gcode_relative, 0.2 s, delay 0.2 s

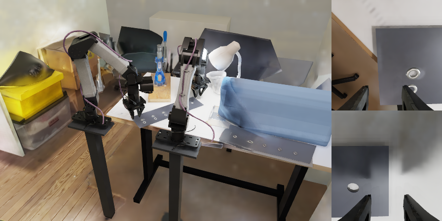R 410 -224 43, 2 0 -100, 77 -64 2, 31. L 98 28 42, 0 -3 -100, 77 -64 2, 31. Camera -858 -477 816, 77 28 -57, 34 -94 0

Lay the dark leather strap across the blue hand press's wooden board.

T1 G91 G1 X-0.2 Y-0.2 Z-0.6 A0.1 B-0.1 C-0.1 S30.1
T2 G91 G1 X0.6 Y0.5 Z0.6 A-0.1 B-0.1 C-0.2 S30.1
